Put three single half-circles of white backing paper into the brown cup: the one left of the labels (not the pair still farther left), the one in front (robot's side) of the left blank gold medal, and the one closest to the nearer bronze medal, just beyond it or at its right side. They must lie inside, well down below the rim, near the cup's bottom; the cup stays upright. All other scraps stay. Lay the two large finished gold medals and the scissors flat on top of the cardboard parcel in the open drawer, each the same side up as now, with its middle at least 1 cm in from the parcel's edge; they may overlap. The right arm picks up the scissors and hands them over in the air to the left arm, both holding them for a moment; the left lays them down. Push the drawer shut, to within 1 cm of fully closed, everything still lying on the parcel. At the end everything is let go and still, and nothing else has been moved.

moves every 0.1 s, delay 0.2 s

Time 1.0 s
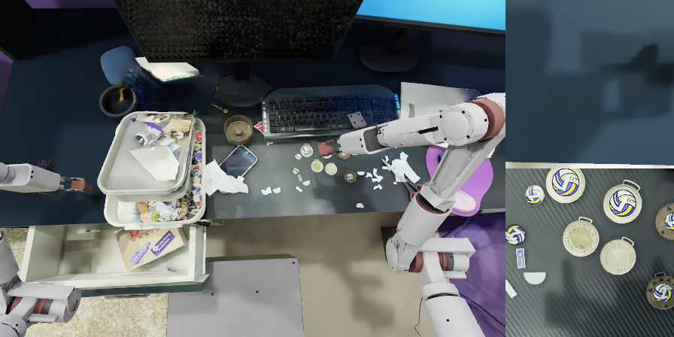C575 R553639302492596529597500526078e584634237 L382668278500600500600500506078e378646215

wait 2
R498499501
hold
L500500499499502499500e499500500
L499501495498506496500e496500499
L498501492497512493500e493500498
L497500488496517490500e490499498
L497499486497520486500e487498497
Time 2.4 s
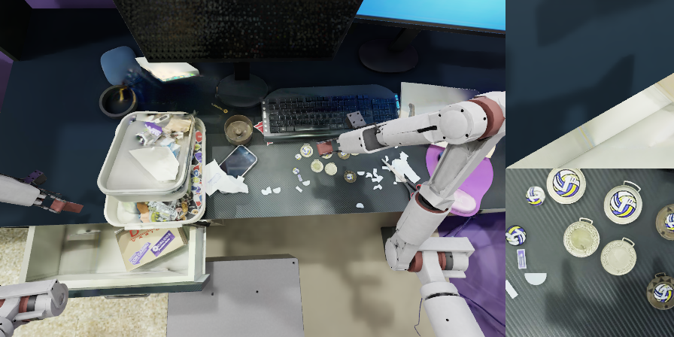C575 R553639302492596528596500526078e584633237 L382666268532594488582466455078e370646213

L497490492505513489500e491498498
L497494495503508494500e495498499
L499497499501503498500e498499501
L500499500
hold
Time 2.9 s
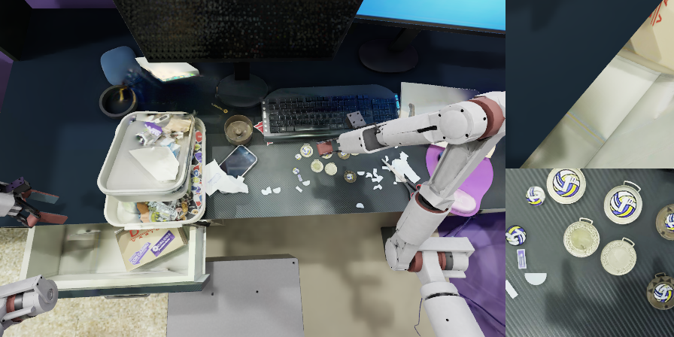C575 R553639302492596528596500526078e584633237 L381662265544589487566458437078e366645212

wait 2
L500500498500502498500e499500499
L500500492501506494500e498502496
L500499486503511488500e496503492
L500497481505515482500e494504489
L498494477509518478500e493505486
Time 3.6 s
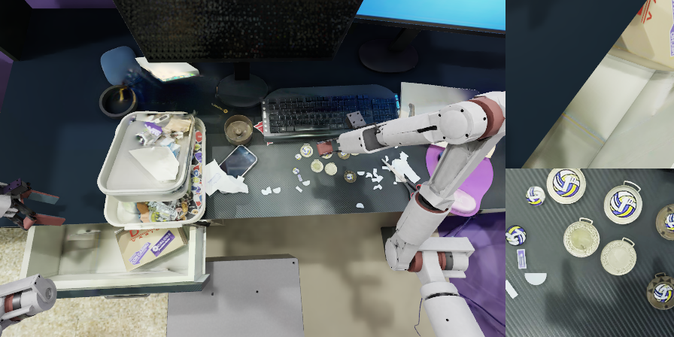C575 R553639302492596528596500526078e584633237 L381661262551585485555455430078e365645210

L496491476513518476500e492505484
L494487475516517474500e491505483
L492483476519516474500e492505484
L490482478522514475500e492504485
L490482480522511477500e493504485
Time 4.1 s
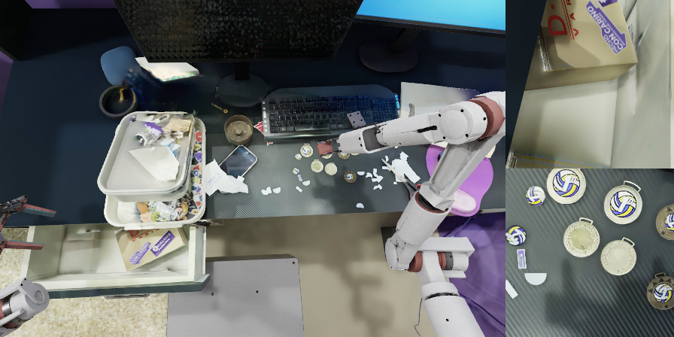C575 R553639302492596528596500526078e584633237 L379654248581557483501470405078e361648202

L489484483520508482500e494503487
L491487487516505487500e496502491
L494493493509502492500e498501495
L498498497504501497500e499501498
L500499499
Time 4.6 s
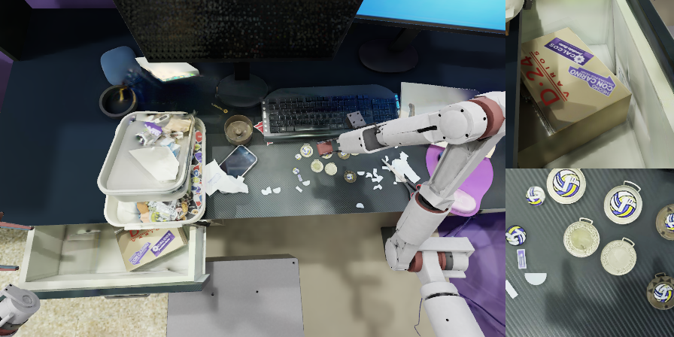C575 R553639302492596528596500526078e584633237 L376647242591539487486499401078e359649197

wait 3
R501501500e500500500
R503502500499498499500e501501499
R505505500499494498500e502501499
R508507500499492498500e503502497
R510509500498490497500e504503497
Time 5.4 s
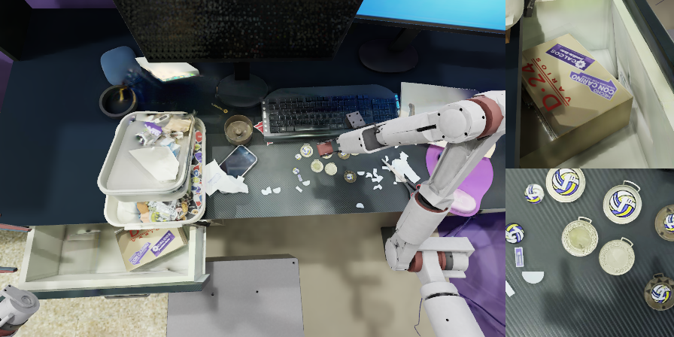C575 R553640302493596528595498531078e584634237 L376647241591539487485500401078e359649197

R512511500498488496500e505503497
R514513499498486495500e505504496
R515515499497485495500e506504495
R516516498497484495500e506504495
R518517497497482495500e507505494
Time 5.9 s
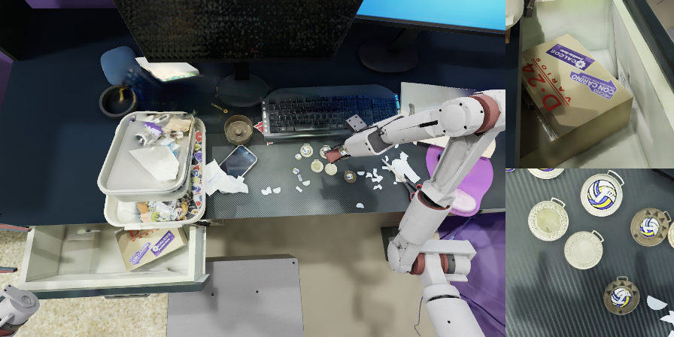C575 R561647302494598521582492557078e587636235 L376647241591539487485500401078e359649197

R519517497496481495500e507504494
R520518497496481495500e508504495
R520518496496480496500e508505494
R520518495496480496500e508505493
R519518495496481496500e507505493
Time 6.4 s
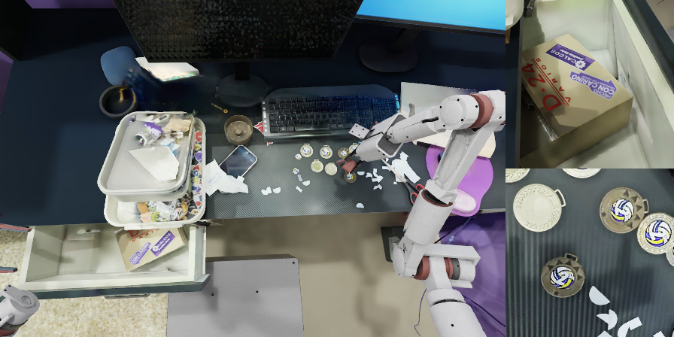C575 R570655301496599514556490582078e590638232 L376647241591539487485500401078e359649197

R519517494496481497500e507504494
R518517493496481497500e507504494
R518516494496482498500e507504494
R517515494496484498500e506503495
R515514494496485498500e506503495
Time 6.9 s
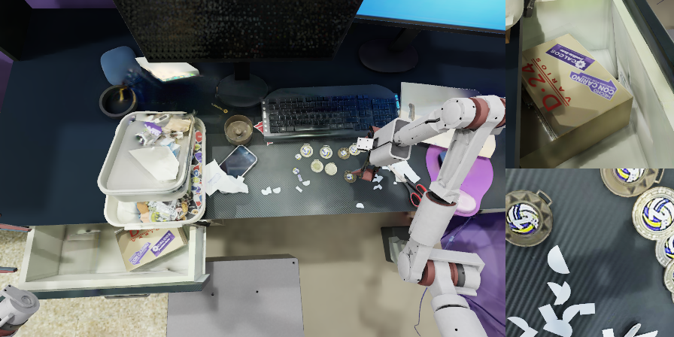C575 R579664298499600506521494598078e594640229 L376647241591539487485500401078e359649197

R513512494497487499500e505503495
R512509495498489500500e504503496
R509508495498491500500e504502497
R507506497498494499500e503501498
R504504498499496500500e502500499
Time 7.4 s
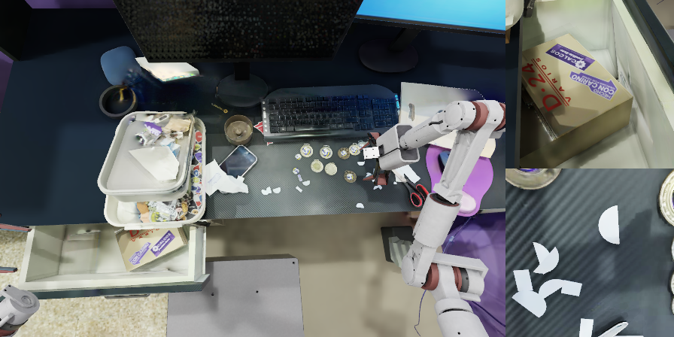C575 R586670295500600500496500600078e596641227 L376647241591539487485500401078e359649197

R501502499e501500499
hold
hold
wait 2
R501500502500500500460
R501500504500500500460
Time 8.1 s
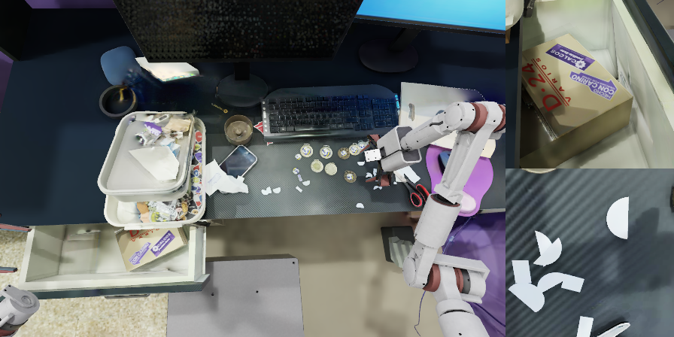C575 R587671295500600500494500600078e597641226 L376647241591539487485500401078e359649197

R501501504500499500465
R500501503500499500484
R500501502
R501500503
R500500503
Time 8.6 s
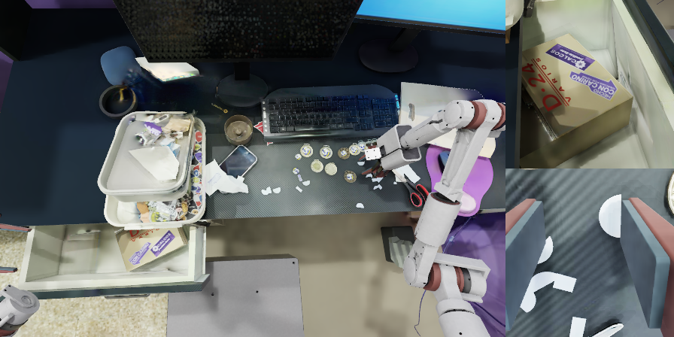C575 R587671296500600500493500600034e597641227 L376647241591539487485500401078e359649197

R500500502
R500501502500499500500
R500501502
R501501502
R501500502
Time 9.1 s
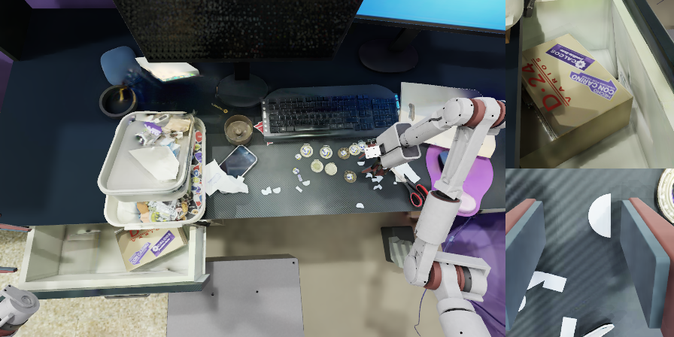C575 R588672298499600500493500600034e597640228 L376647241591539487485500401078e359649197

R500500502
R500500503500499500500
R500501503
R500501502
hold
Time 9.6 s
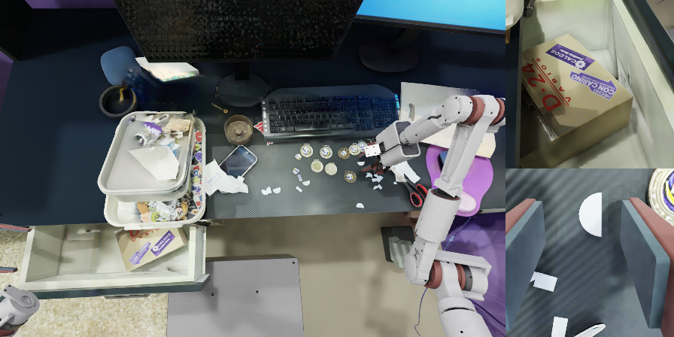C575 R588672299499600500492500600034e597640228 L376647241591539487485500401078e359649197

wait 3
R500502500500500500488
R501503500500500500488
R500504500500500500492
R500504500
R500504500
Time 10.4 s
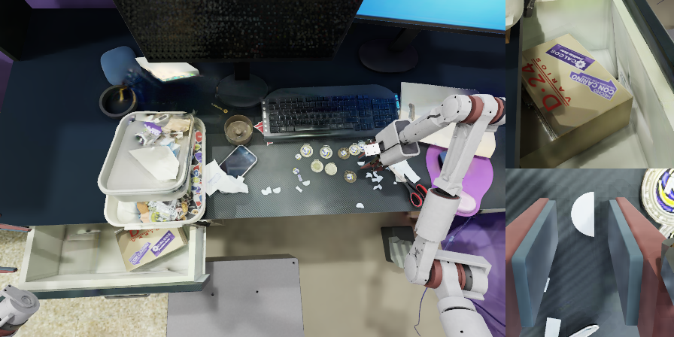C575 R588672300500600500492500600022e597640228 L376647241591539487485500401078e359649197

R500503500
R500502500
R500502500
R500503500
R500503500
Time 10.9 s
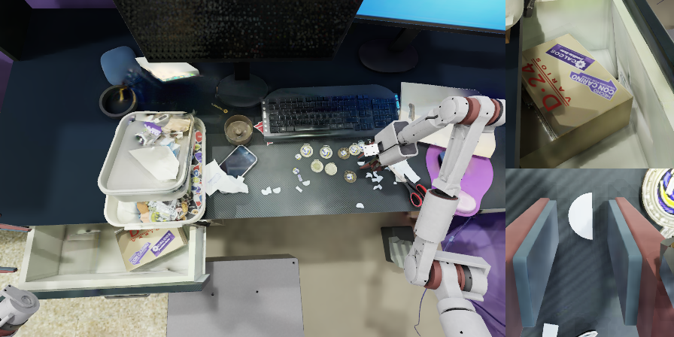C575 R588674300500600500492500600022e597640227 L376647241591539487485500401078e359649197

R500503500
R499503500
R500503500
R500502500
R500502500
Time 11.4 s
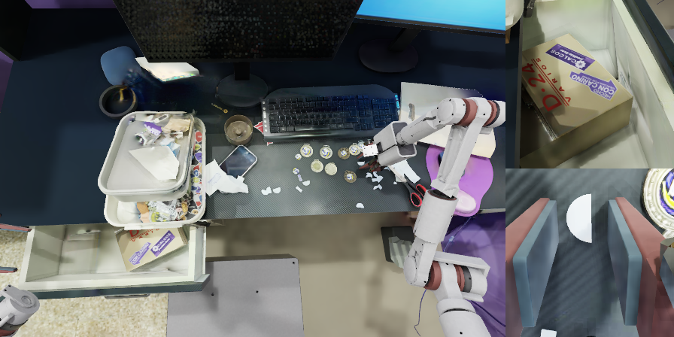C575 R588675300500600500492500600022e597641227 L376647241591539487485500401078e359649197

R500503500
R500502500
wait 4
R500501500500500500485
R500501500500500500485
R499501500500499499490
R498501499
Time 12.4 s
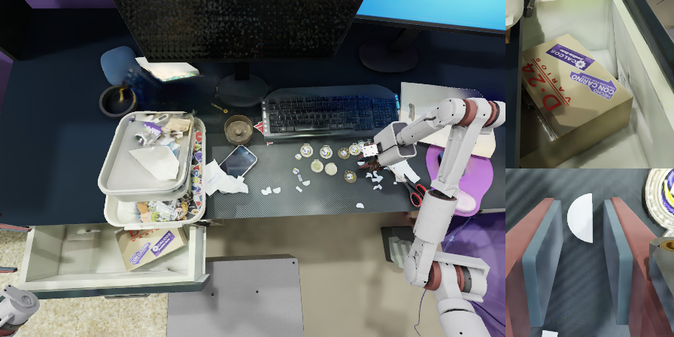C575 R588675300499600500493500600010e597641227 L376647241591539487485500401078e359649197

hold
hold
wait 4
R500494500
R500488500
R501486500
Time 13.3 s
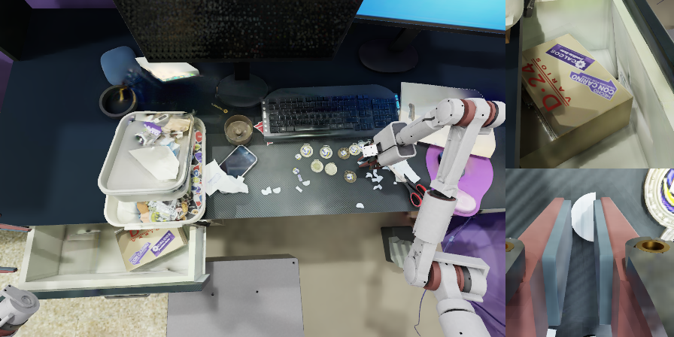C575 R588675299500600499492501600010e597640228 L376647241591539487485500401078e359649197

R500485501
R500491501
R500497501
hold
hold
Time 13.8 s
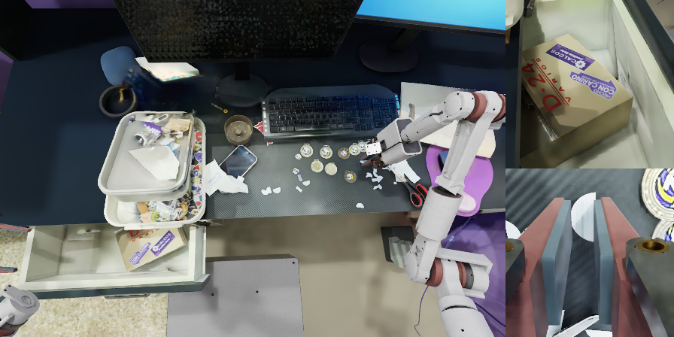C575 R588670299500600499491501600010e595638230 L376647241591539487485500401078e359649197

hold
R489500507500500501500e493498505
R459501523502501503500e475493513
R420499540504502504500e452487522
R387494547505502505500e433479526
R369488543506501505500e424472524
R361482534507500504500e422468518
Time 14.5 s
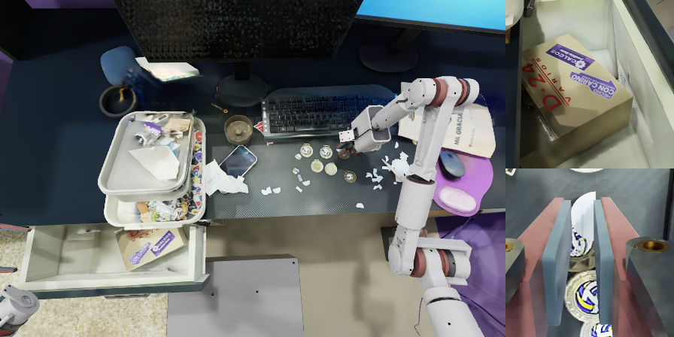C575 R558670314495600505496495600010e579633236 L376647241591539487485500401078e359649197

R369479521507499503500e428467510
R395481509506498502500e443472504
R435487502504498501500e465482500
R474494500e486493500
R495499500
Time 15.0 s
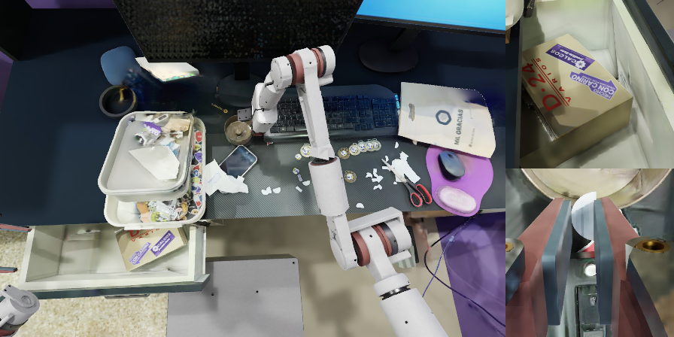C575 R500661323490598516496483599010e549620241 L376647241591539487485500401078e359649197

hold
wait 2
R500503501
R500505502
R500506502
R500505502
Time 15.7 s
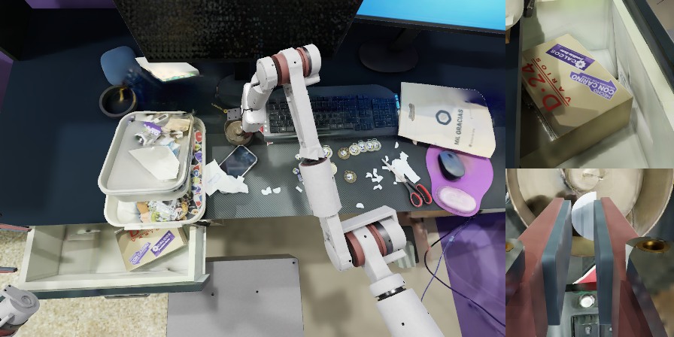C575 R498662324490598517496483598010e546619241 L376647241591539487485500401078e359649197

R500505501
R500505501
R500504501
R501503501e506500503
R501503501e507500503
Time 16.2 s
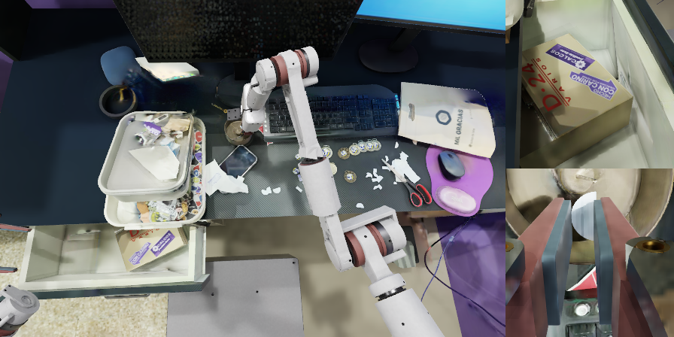C575 R498664324489598517496483598010e546619241 L376647241591539487485500401078e359649197

R502503502
R500503501
R500503501
R500502501
R500502501
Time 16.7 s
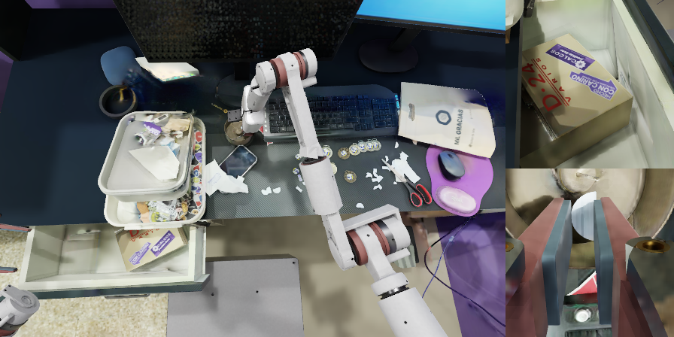C575 R499666325490598516496483598010e548619242 L376647241591539487485500401078e359649197

R500503501
R500503501
R500502500
R500502500
R500502501
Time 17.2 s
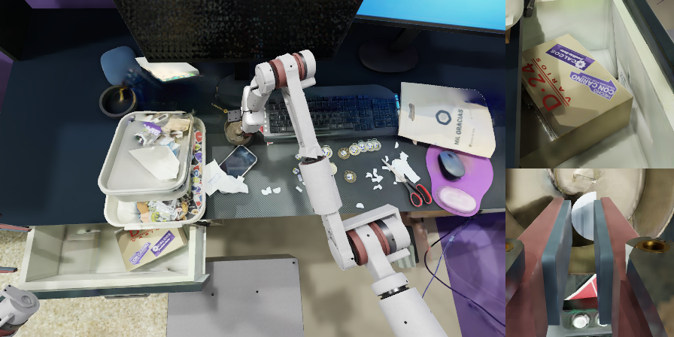C575 R498667325490598516496483598010e548619242 L376647241591539487485500401078e359649197

R500502501e505499503
R500502500e505500503
R502501501
hold
hold
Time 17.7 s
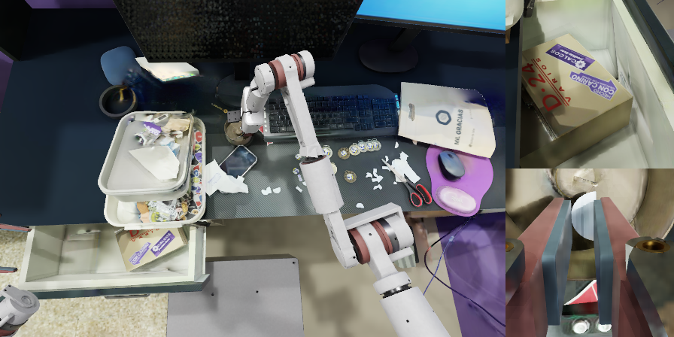C575 R498668325490598516496483598010e549619242 L376647241591539487485500401078e359649197

hold
R500500500500500500510
R500500500500500500510
R500500500500500500507
hold
hold
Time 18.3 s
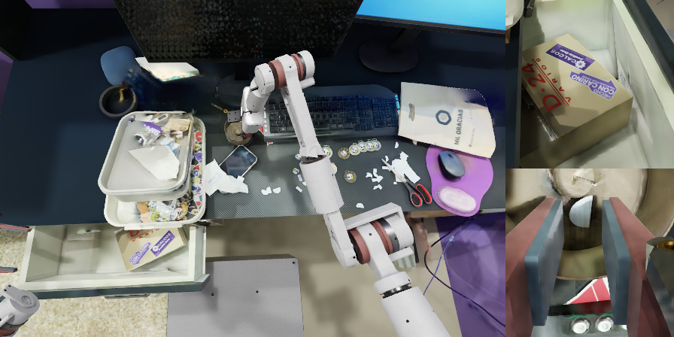C575 R498668325490598516496483598018e549619242 L376647241591539487485500401078e359649197

hold
R501495499
R502488498
R502486498
R501486498
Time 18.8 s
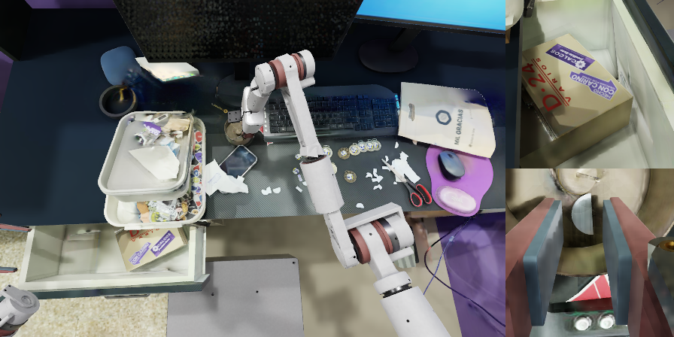C575 R499666325490598516496484599018e549619243 L376647241591539487485500401078e359649197

R501487498
R500493500
hold
hold
hold
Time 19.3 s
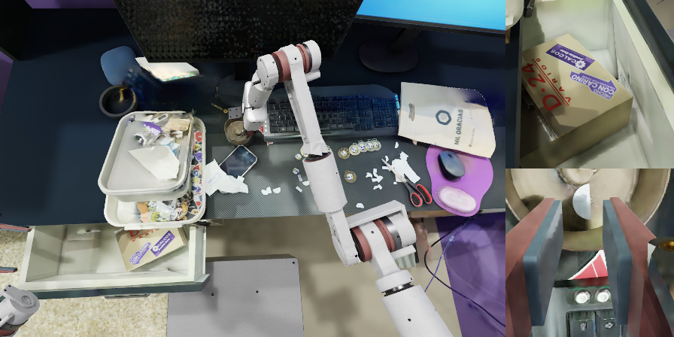C575 R499661324490598516496483598018e550619243 L376647241591539487485500401078e359649197

hold
R505501497e502504498
R518505487498499499500e509513494
R535510475496497498500e517524489
R550514463495496497500e524534482
R559517453494497497500e528539475
R561516446494497496500e530539471
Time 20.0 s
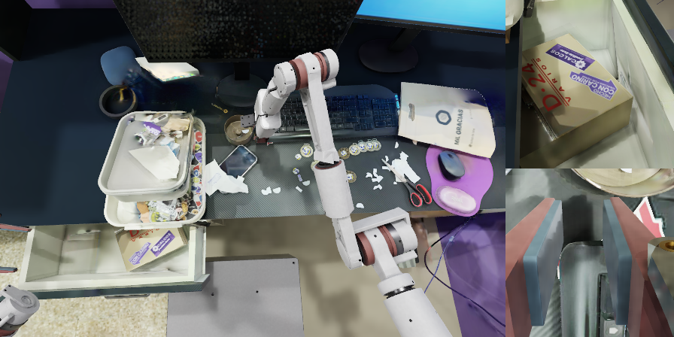C575 R513664314492599511491488599018e556626238 L376647241591539487485500401078e359649197

R561516442494497496500e530537469
R554513445494497496500e527531470
R541510455496498496500e521523475
R524507472498499498500e512514484
R510503489e505505494
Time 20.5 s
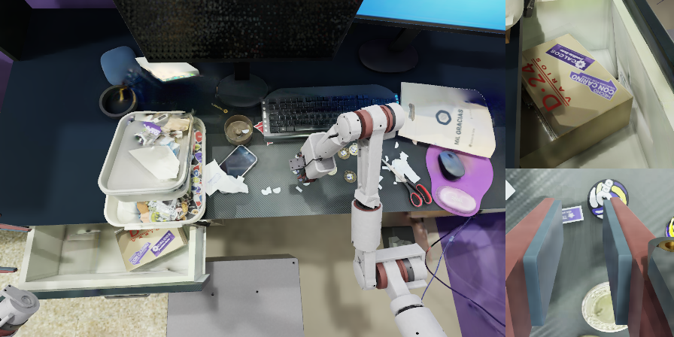C575 R542670287500600500485500599018e569642226 L376647241591539487485500401078e359649197

R502500498
hold
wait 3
R500502500500500500505
R500504501500500500505
R500505501
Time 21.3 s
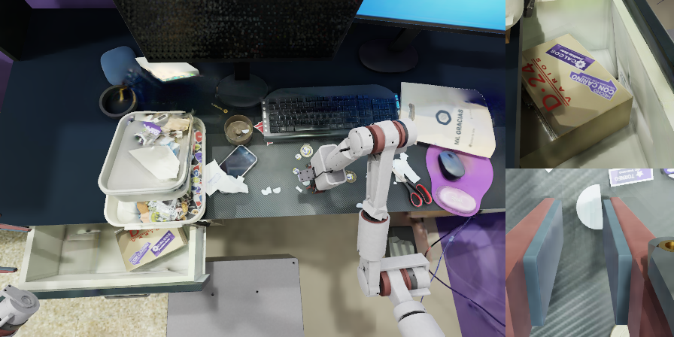C575 R545672284500600500485500599020e572646223 L376647241591539487485500401078e359649197

R500504500
R500504500
R500503500
R500503500
R500503500
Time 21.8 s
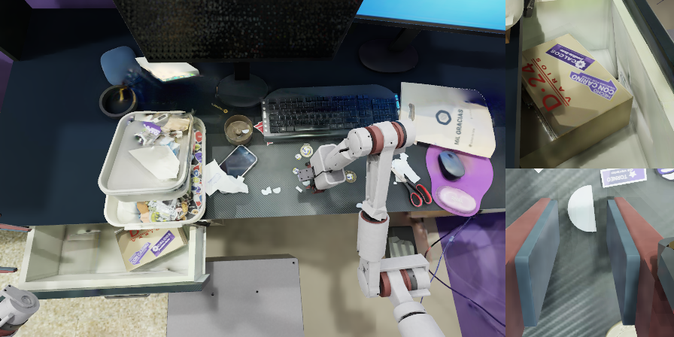C575 R545673285500600500485500599021e572646222 L376647241591539487485500401078e359649197

R500502500
R501502500
R500503500
R500503500
R500502501
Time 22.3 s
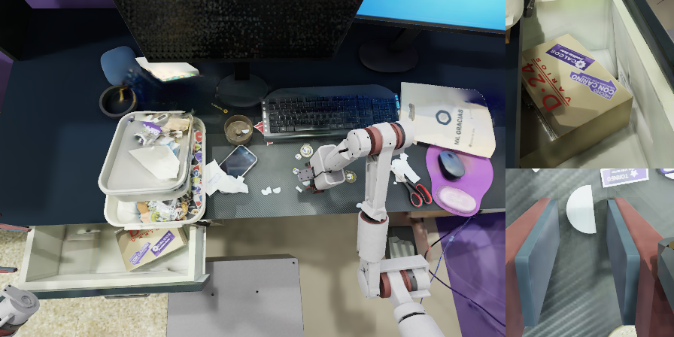C575 R545674285500600500485500599021e572646222 L376647241591539487485500401078e359649197

R500502501
R500503500
R500503500
R500502500
hold
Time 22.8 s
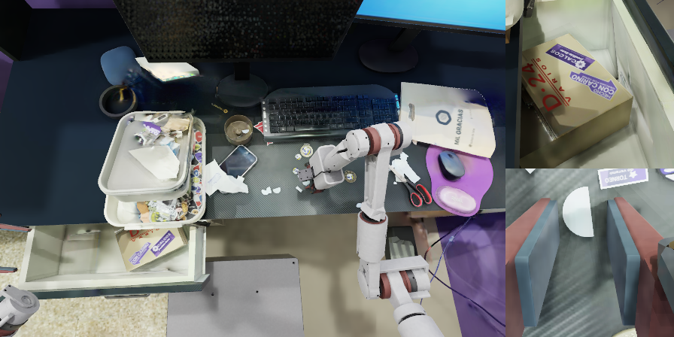C575 R545675285500600500485500599022e572647221 L376647241591539487485500401078e359649197

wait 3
R500501500499500500486
R500501500500500500486
R500501499500499500489
R500500499
hold
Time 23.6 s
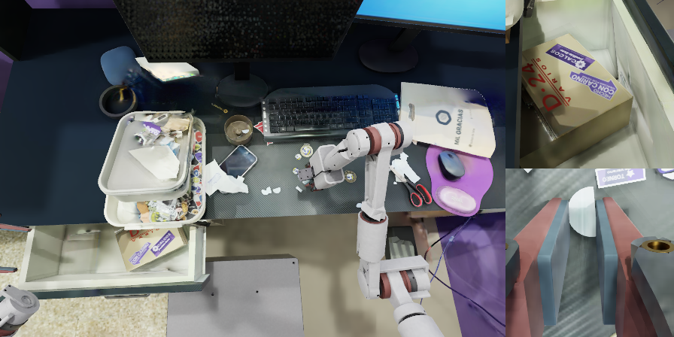C575 R545675285499600500485500599012e572646221 L376647241591539487485500401078e359649197

hold
R500501500500500500506
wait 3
R500494499500500500509
R500488499
R500485501
R500485501
R500491501
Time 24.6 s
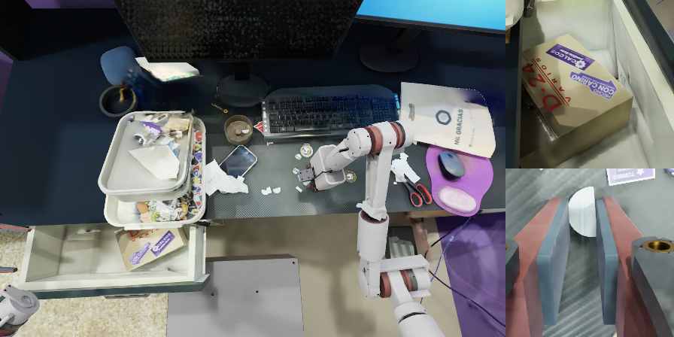C575 R546672284500600499484501599012e572646222 L376647241591539487485500401078e359649197

R499497501
hold
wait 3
R496499506500502500500e497497504
R483497521502507501500e489491511
R466494538504512503500e479483518
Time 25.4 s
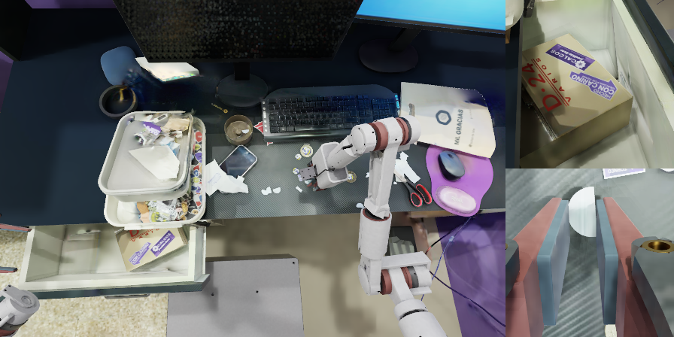C575 R544670287500600500488500599012e568642227 L376647241591539487485500401078e359649197

R452490549505516505500e471475523
R442487554505518506500e466469525
R437486552505519506500e464465525
R437485546505518505500e466465521
R443486537504515504500e470467517
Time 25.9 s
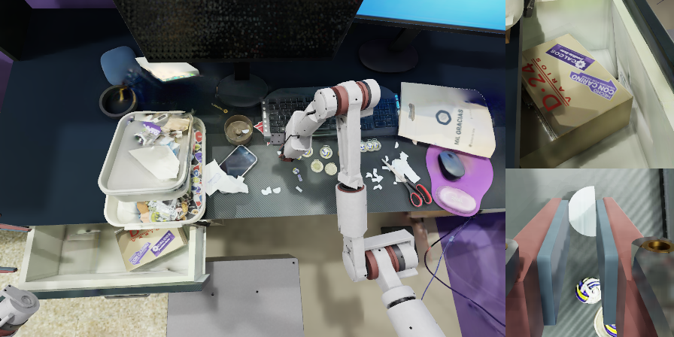C575 R519666311493599510519492598012e557632235 L376647241591539487485500401078e359649197

R456488525503511503500e476474511
R473493512502506502500e486485505
R489497504e495495502
R498499501
hold
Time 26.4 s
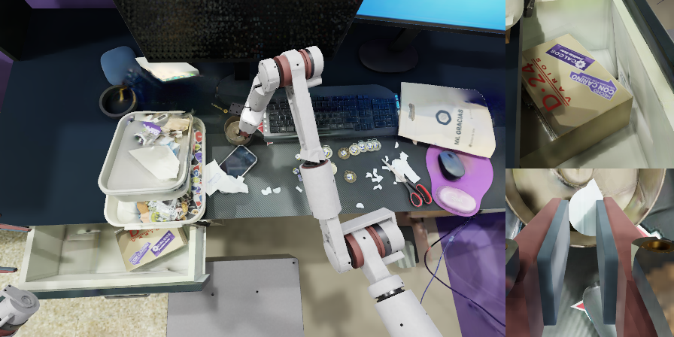C575 R499661322490598517537488592012e546620240 L376647241591539487485500401078e359649197

hold
hold
R500503500
R500506501
R500506501
R499505501
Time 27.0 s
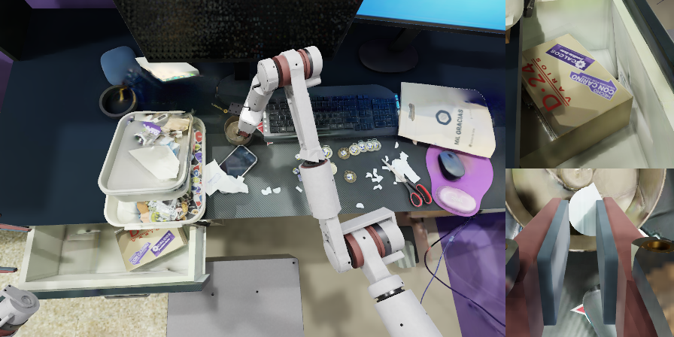C575 R499661323490598517537488592012e546620240 L376647241591539487485500401078e359649197

R499505501
R500504501
R500504500e507501503
R500504500e507500503
R502504501
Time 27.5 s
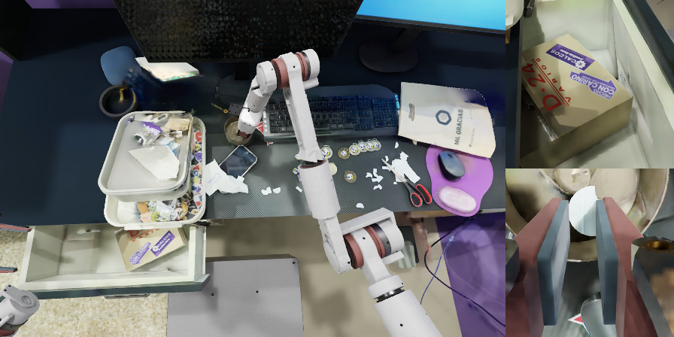C575 R498664323489598516537488592012e546620240 L376647241591539487485500401078e359649197

R500503501
R500502501
R500502500
R499503500
R499503501
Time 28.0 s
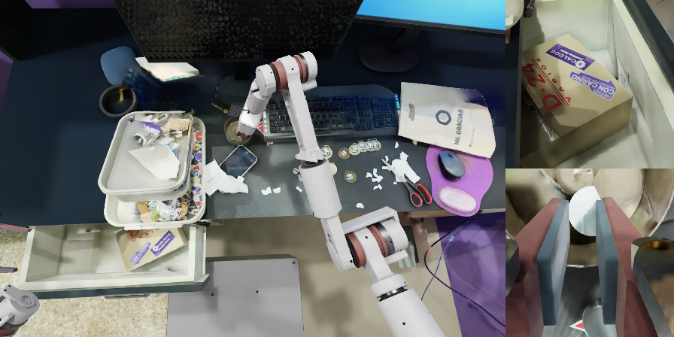C575 R498665323490598517537488592012e548621241 L376647241591539487485500401078e359649197

R500502501
R500502500
R500502500e506500503
R500503500e506500503
R502504501
